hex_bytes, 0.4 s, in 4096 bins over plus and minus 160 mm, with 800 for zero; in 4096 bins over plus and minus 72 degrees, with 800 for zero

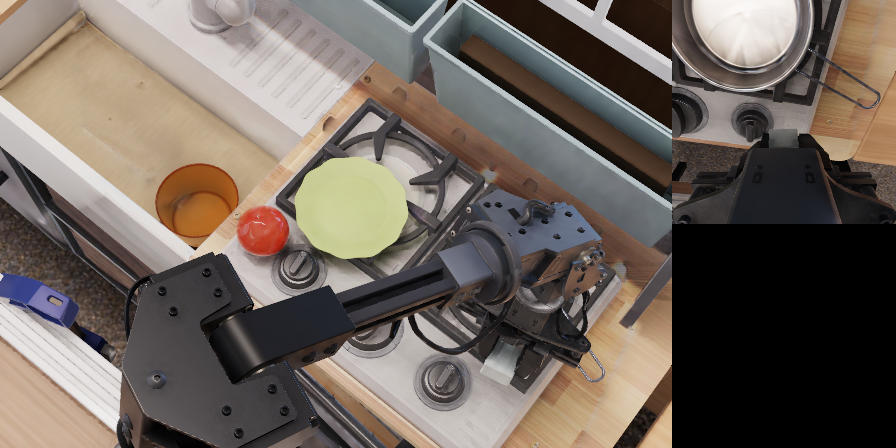R 133 766 232, -9 98 -17, 87 0 -49, 24. Camera 848, 0 92 40, 100 0 0

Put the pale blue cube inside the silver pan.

805802802800800800AAD
